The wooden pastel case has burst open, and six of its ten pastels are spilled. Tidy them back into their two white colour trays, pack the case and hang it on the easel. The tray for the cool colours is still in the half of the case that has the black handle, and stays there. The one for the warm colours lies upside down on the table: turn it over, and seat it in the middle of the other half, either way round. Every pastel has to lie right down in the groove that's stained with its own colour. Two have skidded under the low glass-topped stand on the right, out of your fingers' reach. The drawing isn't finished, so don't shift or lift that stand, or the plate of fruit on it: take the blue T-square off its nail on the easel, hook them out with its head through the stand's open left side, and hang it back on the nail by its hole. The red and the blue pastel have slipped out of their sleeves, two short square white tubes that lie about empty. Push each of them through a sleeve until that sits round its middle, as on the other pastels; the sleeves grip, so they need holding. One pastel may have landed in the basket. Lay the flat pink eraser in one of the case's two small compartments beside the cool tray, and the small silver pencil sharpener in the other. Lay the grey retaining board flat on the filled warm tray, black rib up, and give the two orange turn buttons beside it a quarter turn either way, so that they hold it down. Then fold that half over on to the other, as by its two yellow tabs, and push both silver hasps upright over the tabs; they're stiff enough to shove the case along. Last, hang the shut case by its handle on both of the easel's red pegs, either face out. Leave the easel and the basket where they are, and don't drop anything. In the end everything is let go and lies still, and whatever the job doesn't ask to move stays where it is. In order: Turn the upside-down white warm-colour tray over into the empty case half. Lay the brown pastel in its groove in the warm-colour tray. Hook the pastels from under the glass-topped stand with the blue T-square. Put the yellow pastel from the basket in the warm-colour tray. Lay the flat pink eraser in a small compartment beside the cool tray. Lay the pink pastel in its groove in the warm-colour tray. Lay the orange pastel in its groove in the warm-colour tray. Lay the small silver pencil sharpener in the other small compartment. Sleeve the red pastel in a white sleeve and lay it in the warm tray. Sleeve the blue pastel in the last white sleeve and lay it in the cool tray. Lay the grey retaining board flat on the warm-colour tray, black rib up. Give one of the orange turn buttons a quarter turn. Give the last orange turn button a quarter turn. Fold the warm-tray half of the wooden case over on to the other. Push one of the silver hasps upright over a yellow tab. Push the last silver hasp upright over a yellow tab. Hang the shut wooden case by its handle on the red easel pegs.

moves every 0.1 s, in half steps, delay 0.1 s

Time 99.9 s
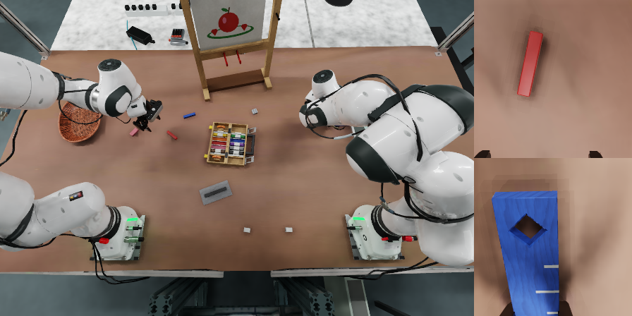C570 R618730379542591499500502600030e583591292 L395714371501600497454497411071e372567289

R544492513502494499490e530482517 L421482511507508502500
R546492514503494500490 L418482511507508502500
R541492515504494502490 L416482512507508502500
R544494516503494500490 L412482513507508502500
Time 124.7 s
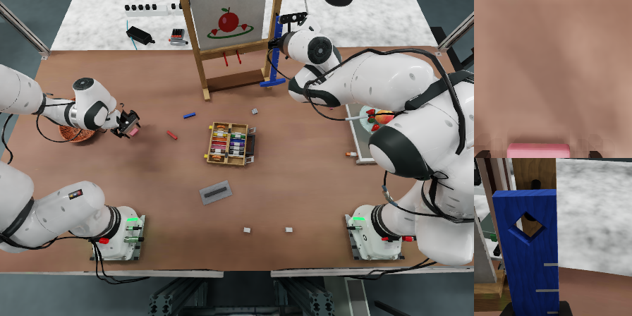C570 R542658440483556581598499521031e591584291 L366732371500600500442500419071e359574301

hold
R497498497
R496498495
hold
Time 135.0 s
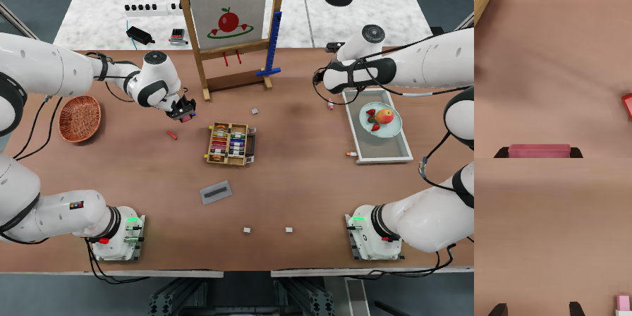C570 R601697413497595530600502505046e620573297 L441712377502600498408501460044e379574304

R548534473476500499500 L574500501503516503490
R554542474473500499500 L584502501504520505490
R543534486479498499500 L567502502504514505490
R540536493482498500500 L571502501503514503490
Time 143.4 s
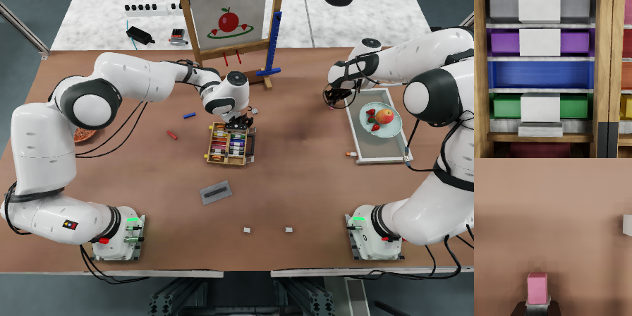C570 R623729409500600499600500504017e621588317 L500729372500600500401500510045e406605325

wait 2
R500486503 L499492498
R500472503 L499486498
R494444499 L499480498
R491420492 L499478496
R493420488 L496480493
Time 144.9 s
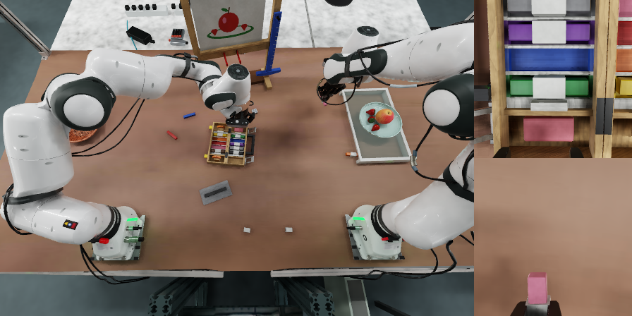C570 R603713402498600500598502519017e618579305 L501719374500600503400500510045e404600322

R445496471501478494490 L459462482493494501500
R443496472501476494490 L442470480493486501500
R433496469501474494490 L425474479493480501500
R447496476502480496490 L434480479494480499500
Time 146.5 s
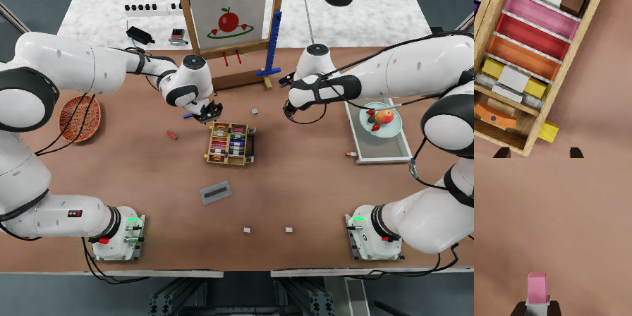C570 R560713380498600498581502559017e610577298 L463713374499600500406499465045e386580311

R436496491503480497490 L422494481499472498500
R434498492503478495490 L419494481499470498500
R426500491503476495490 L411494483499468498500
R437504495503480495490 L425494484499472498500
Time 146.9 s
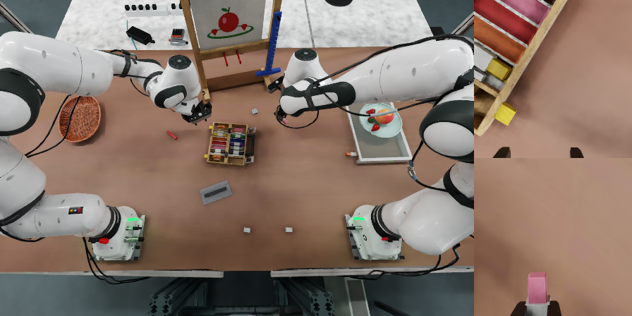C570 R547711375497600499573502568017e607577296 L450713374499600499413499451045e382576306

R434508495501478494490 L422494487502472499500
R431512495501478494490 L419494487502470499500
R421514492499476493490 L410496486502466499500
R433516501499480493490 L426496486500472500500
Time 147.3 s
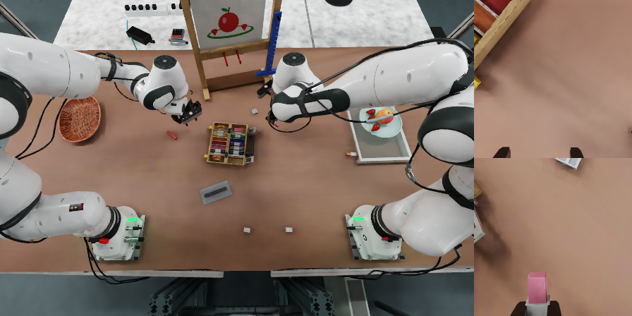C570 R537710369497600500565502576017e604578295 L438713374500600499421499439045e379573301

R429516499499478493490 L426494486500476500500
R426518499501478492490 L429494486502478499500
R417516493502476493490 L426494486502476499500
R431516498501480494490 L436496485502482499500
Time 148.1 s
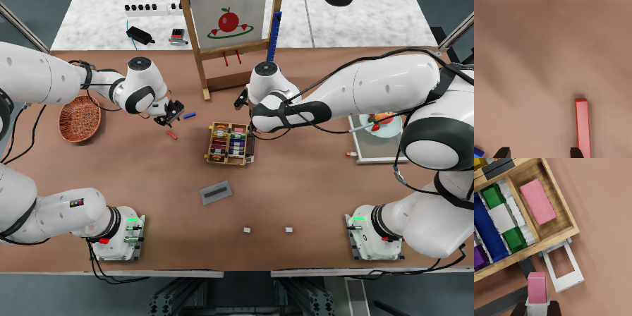C570 R516710361497600499548502588017e597582296 L421713373499600499433499426045e377569294

R425518500502480493490 L451498488502496499500
R422520497502478493490 L454500489500496497500
R415518495502476493490 L454502489500494497500
R429518499501480494490 L463502489
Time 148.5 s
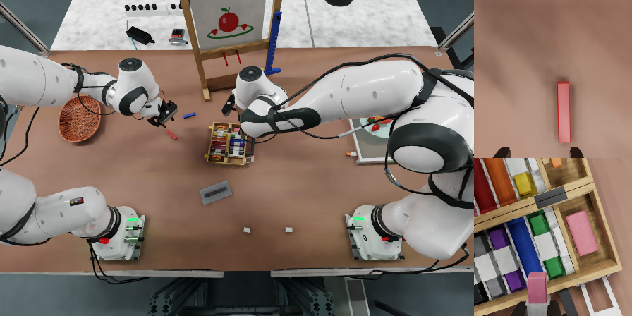C570 R505710356498600499538502593017e592586296 L414713372500600499436499423045e376568292

R425520500501480494490 L471508490
R422520500502480493490 L480516491
R418520498502478493490 L484520490
R410520494502476493490 L488522492
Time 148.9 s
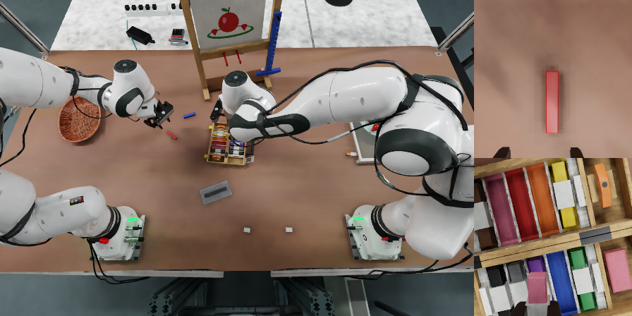C570 R494710351498600499527502596017e587590296 L411714371500600500438500422045e376568292

R410520494502476493490 L493522495
R423522501503480495490 L496522498
R434528508503484495490 L499520498
R446534513503486495490 L502518499
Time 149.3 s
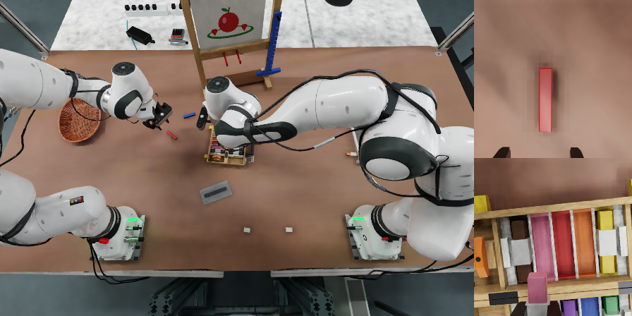C570 R481710346498600499515502599017e581597296 L409715371500600500438500422045e375568292

R455536514502486493490 L504516499
R466532518502490493490 L504514499
R475536520503494495490 L504514499
R483538524503498495490 L503514497
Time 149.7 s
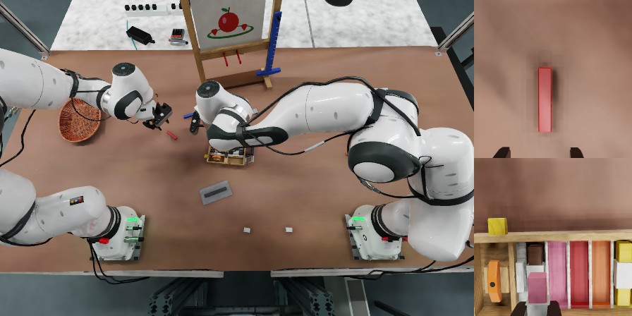C570 R476713344498600498510502599017e578601296 L410716371500600500437500423045e375568293

R491538523 L502510499
R491538523 L502506499
R491534523
R492534525
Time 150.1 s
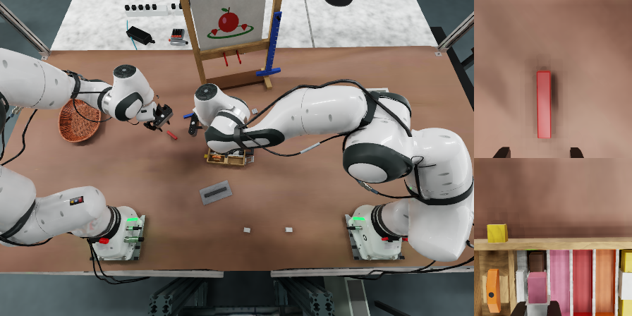C570 R476715344499600498510502600017e577603297 L410718371501600499436500423045e374569294

R493536524 L500496503
R495534525 L500496503
R495530525 L498496501
R493524526 L498496501
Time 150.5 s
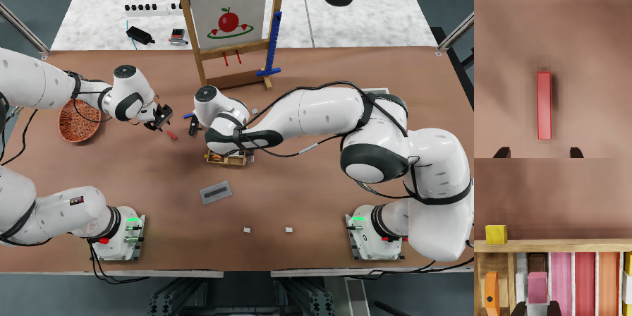C570 R476717344499600498509502600017e576604297 L410718371501600499436500423045e374569294

R493522526 L498496501
R493520526 L498496501
R492518522 L498496501
R494512518 L498496501
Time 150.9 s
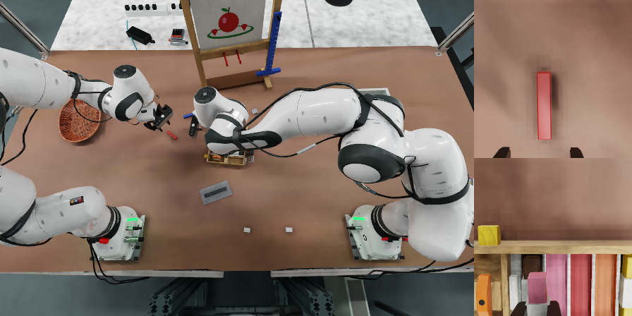C570 R475719345500600499508501600017e575606298 L410718371501600499436500423045e374569294

R495502512 L498496501
R499494506 L498496501
R503490503 L498496501
R504492499 L498496501
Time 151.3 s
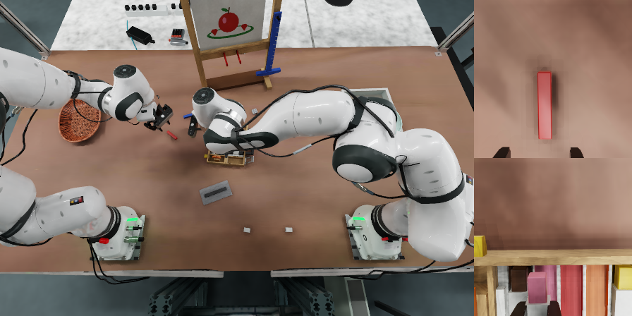C570 R474720347500600500510500600017e574609298 L410718371501600500436500423045e374569294

R506494498 L498496501
R506498495
R506498495
R505498496
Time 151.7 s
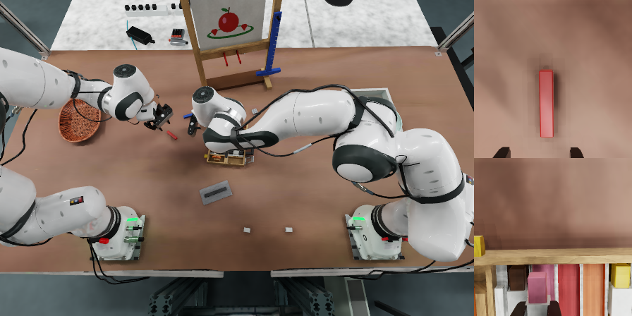C570 R474720348500600500510500599017e574608298 L410717371501600500436500423045e374569294

R505498496
R505498496
R505498496 L499500496
R505498496 L499500496
R505498496 L499500496
R505498496
R504496499
R503496500
R502498499
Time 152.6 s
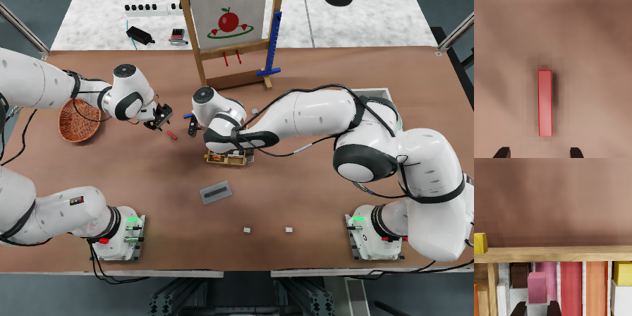C570 R475720347501600500510500600017e575608298 L410717371500600500436500423045e375569294

hold
hold
hold
hold
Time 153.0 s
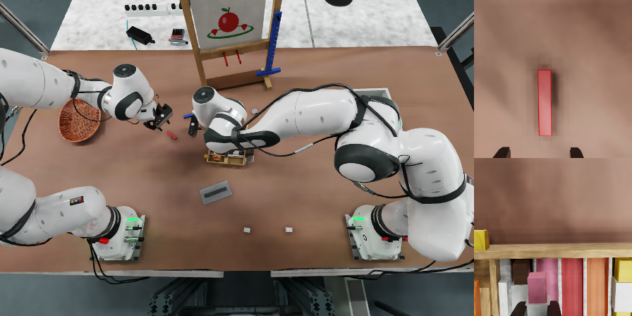C570 R475720347501600500510500600017e575607298 L410717371500600500436500423045e375569294

R497500503
R497500503
R497508505 L500516497
R496514508 L500530497
R496520508500502500490 L500544497
R495524509 L503556500
R494524508 L508552504
R491528508 L512554505499496496500
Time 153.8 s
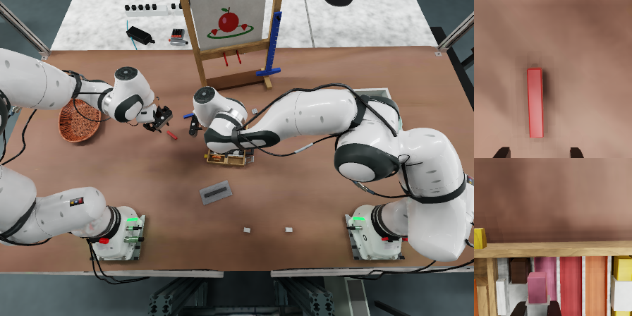C570 R476720347501600499510501599017e575608299 L408721370498600499435498424045e374570296

R491528508 L514552507499496496500
R491526508 L512544511
R491524508 L511542514502496496500
R489524509 L513540515502496496500
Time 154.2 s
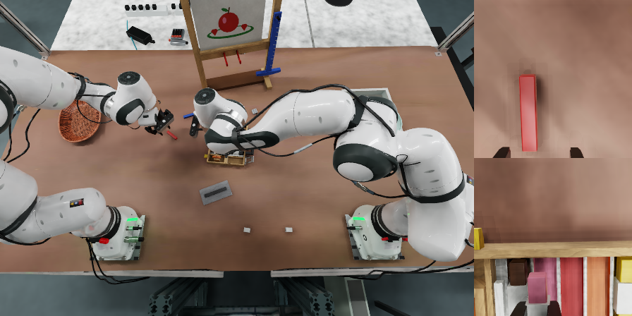C570 R476722347501600499510501599017e575609299 L408725368498600499435498424045e374571299

R489522509 L513540515
R489522509 L513538515
R489520509 L514538517
R489518509 L514538517
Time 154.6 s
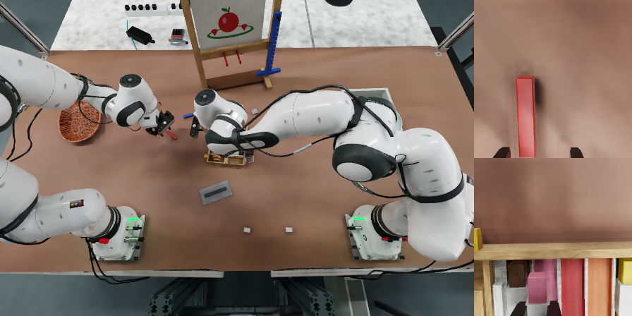C570 R476723347501600499510501599017e574609299 L408727368498600499436498424045e374572301

R489516509 L514534517
R489514509 L513530515
R489512509 L513526515
R489510509 L511524517
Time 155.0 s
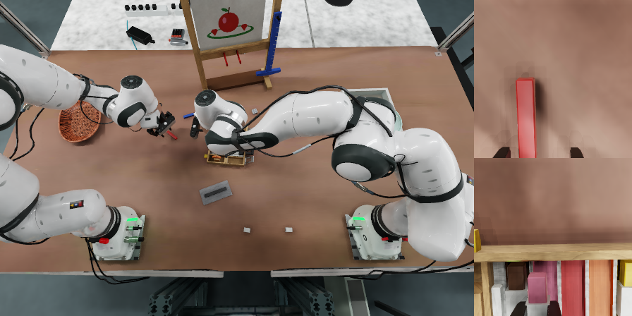C570 R476725347501600499511501599017e574610299 L409729368499600499436498423045e373574303

R491504508 L511524517
R494502505 L510524515
L512522511
L509518508
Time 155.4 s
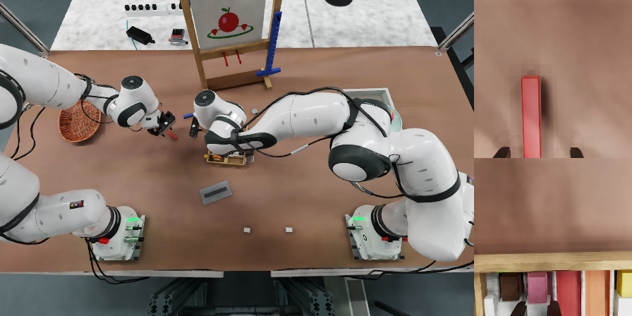C570 R474726348500600499511501599017e573612300 L410731370500600499436499423045e373575305

R503496497 L507510505
R503496497
R505498496 L498496501
R505498496 L496492498
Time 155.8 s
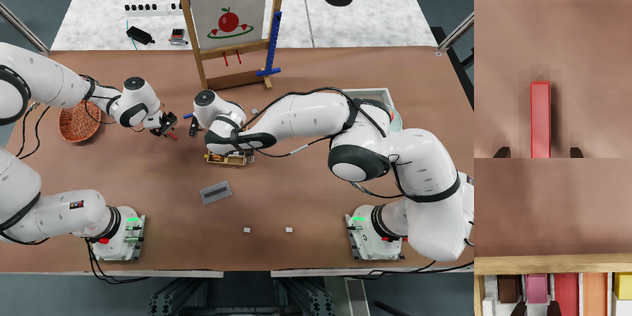C570 R474725348500600500511500599017e573612300 L410732371501600499437500422045e372576307

R505498496 L496492498
R506498498 L497492497
R504496499 L497492497
R504496499 L496492498
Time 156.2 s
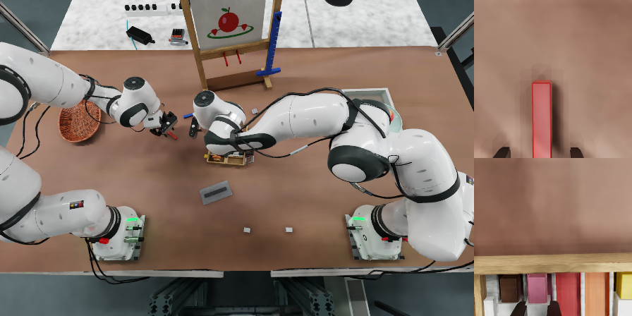C570 R474726348501600500511500599017e573612299 L411732371501600499437500423045e372576307

R502496499 L495492497
R502496499 L495494497
R502496499 L496494495
R502496499 L496496493
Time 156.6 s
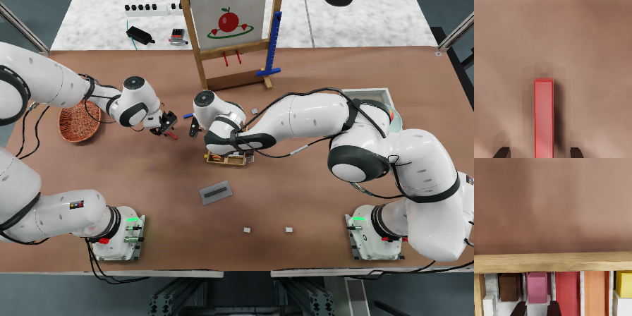C570 R475726348501600500511500599017e573612299 L410732371501600500437500423045e372576307

R502496499 L496500493
R502496499 L498500491
L498500494
hold
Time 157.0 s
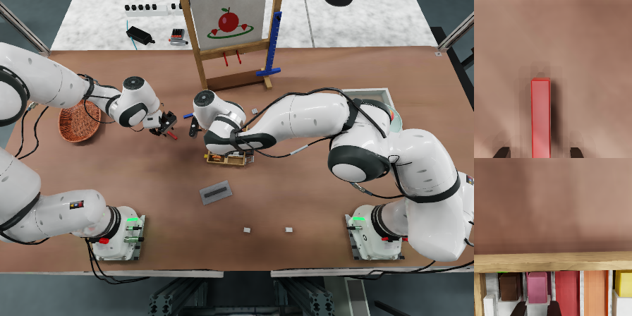C570 R474725348501600500511500599017e573612299 L410731370500600499437500423045e373576306

hold
hold
hold
R502502499498500501514
hold
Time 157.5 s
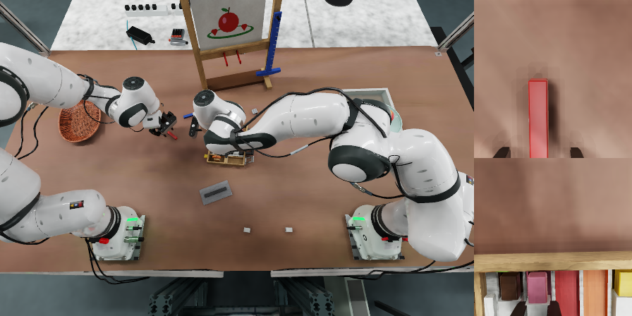C570 R474725348501600500511500599017e573612299 L410731370500600499437500423045e373576306

hold
R502502499498500501496
R502502499498500501489
R502502499498500501489
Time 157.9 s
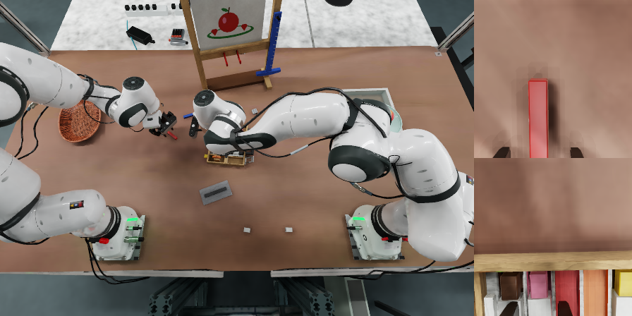C570 R475725348501600500511500599020e573612299 L410731370500600499437500423045e373576306

hold
hold
hold
hold
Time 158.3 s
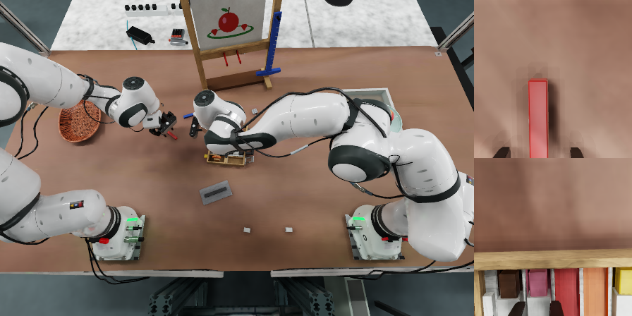C570 R475725348501600500511500599020e573611299 L410731370500600499437500423045e373576306

R497498497
R496498495
R497500497
R497494497
R499486498
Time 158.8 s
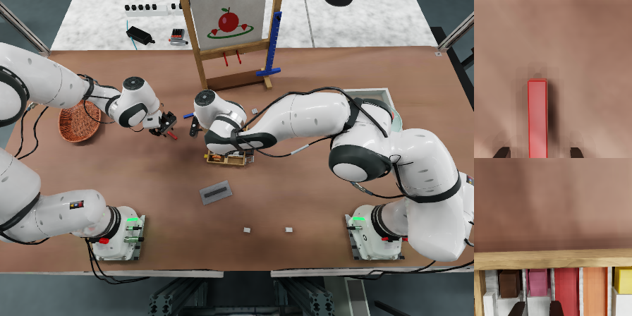C570 R475725348501600499511500599020e574611299 L410731370500600499437500423045e373576306

R499472498
R499460498
R517440496500502500528
R536426494499506498528
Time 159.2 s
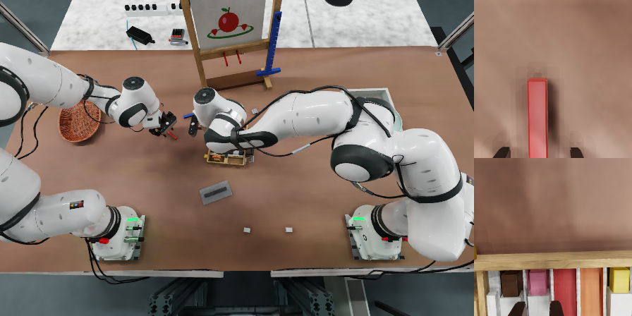C570 R474720349499600500511500599020e575608299 L410731370500600499437500423045e373576306

R569440490497516497527
R592458486499522496514
R609480485499528496500
R587492486500524497500
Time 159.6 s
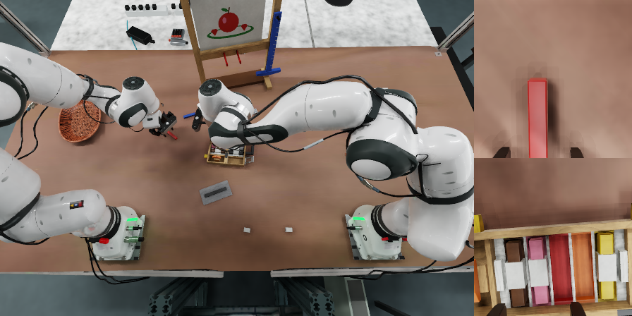C570 R483713348499600499519501598048e581598297 L410731370500600499437500423045e373576306

R588498487500524497500
R588498490502526499500
R595498492502530499500
R576496494502524499500
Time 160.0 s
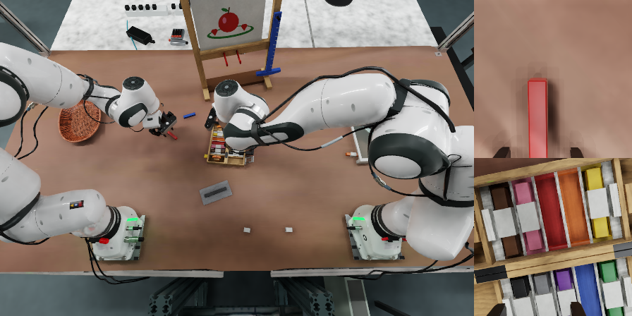C570 R498713346500600499532501595048e588589295 L410731370500600499437500423045e373576306

R579492495503524500500
R581490495503526500500
R589492494503530500500
R571490495503524500500
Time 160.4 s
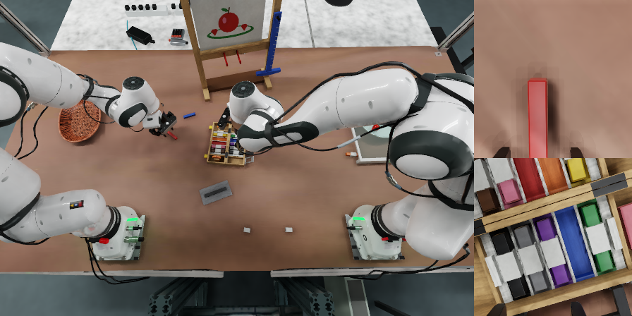C570 R509714345500600499541501591048e593583292 L410731370500600499437500423045e373576306

R574488496503524500500
R577488496503526500500
R586488497503528500500
R567488499501522502500
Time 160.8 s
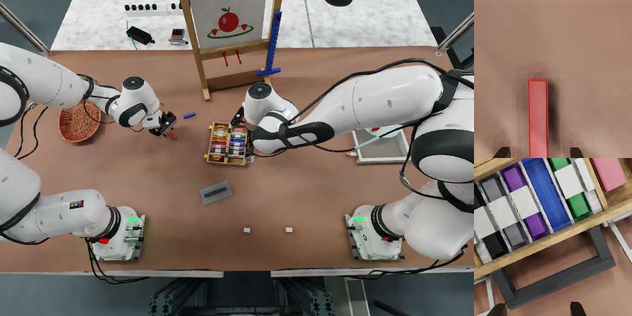C570 R521714344501600499551501586048e599578289 L410731370500600499437500423045e373576306

R568488498501524502500
R571486498501526502500
R581488498503528500500
R562488500504522502500
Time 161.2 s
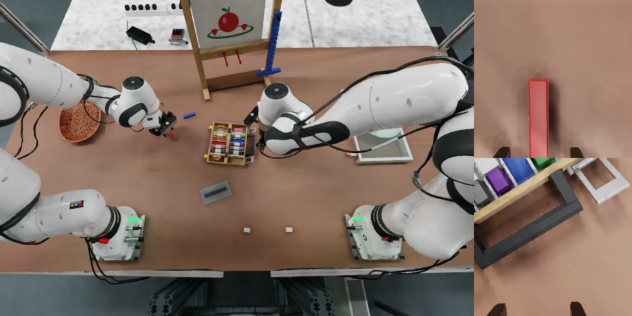C570 R533714343501600498561501579048e605574286 L410731370500600499437500422045e373576306

R566486498504524502500
R568484498504526502500
R578484498504528502500
R561484502503522503500
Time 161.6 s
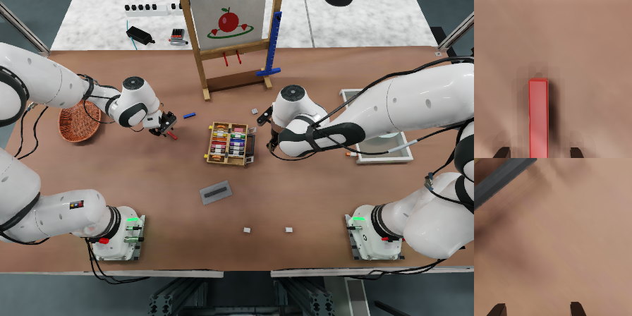C570 R547714341501600499571500571048e611570283 L410731370500600499437500422045e373576306

R564482502503524503500
R567482502503526503500
R575482503503528500500
R558482504504522502500
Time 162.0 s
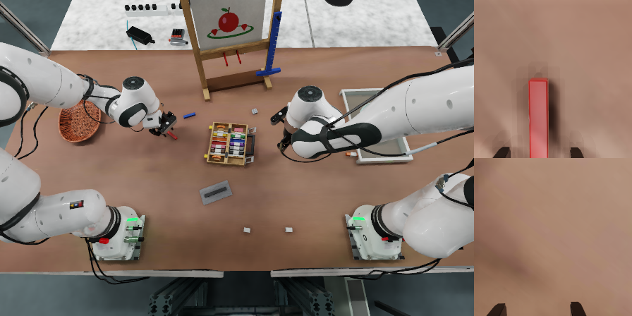C570 R559714340501600498578500562048e617567279 L410731370500600499437500422045e373576306

R561482504504524502500
R565482503504526502500
R576482504504528502500
R559482508504522502500
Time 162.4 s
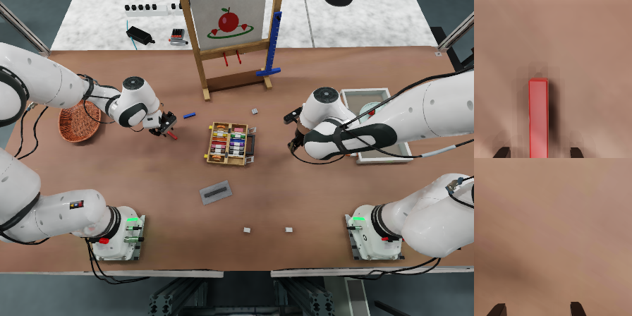C570 R571715339501600498585500552048e622565276 L410731370500600499437500422045e373576306

R562480509504522502500
R564480509504524502500
R574480509504526502500
R559480511504522502500
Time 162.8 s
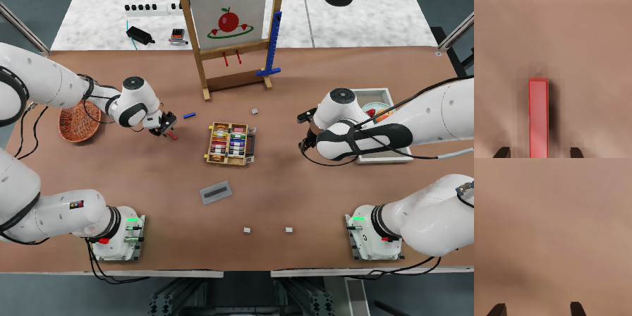C570 R582715338501600497591500542048e627564273 L410731370500600499437500422045e373576306

R563478510506522501500
R567478512506524501500
R578478513506526501500
R562478516506520501500
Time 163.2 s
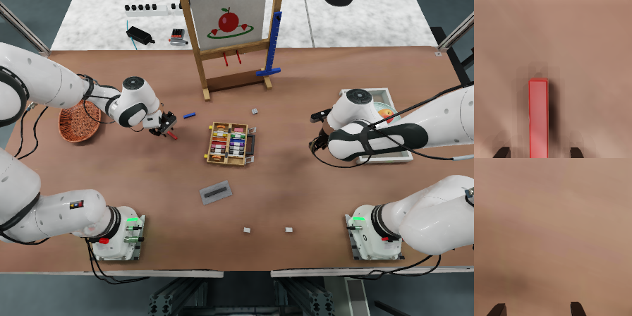C570 R592715336500600496595501532048e632563270 L410731370500600499437500422045e373576306

R567478515507520499500
R571478517507522499500
R574478517507524499500
R584478517507524499500
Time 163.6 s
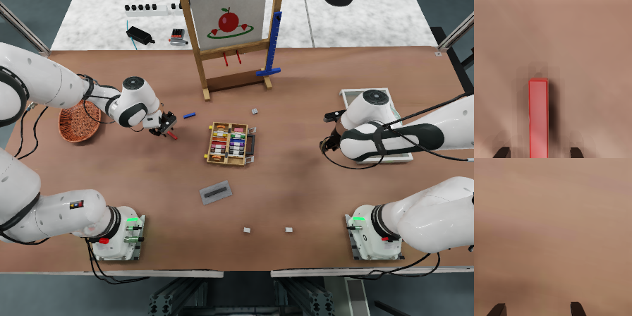C570 R604715335500600496598501521048e636562266 L410731370500600499437500422045e373576306

R582478518507524499500
R566476518507520499500
R558480520507520499500
R548482520507518499500
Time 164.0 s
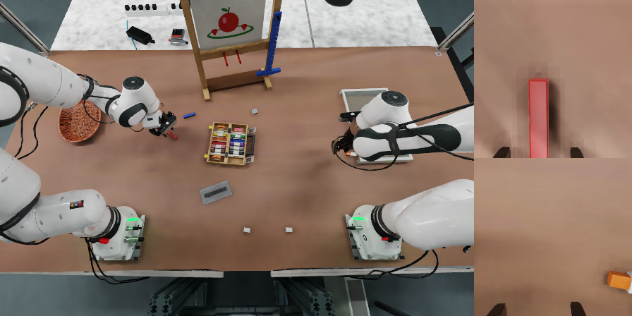C570 R615715334499600496599501510048e640562262 L410731370500600499437500422045e373576306

R542484522507516499500
R535484523507512499500
R526490525509508498500e498500494
R520494527507504496500e494500502
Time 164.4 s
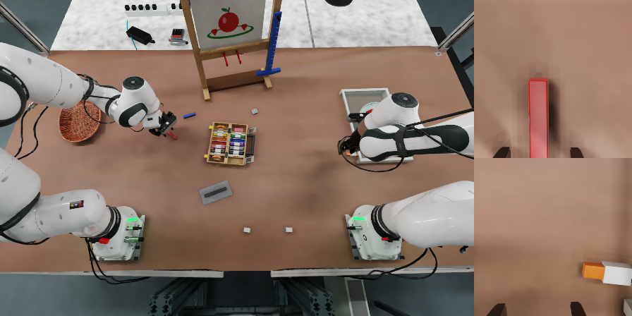C570 R620716333499600497600501503048e641562260 L410731370500600499437500422045e373576306

R514496527506502498500
R512500527
R509498529
R507504531
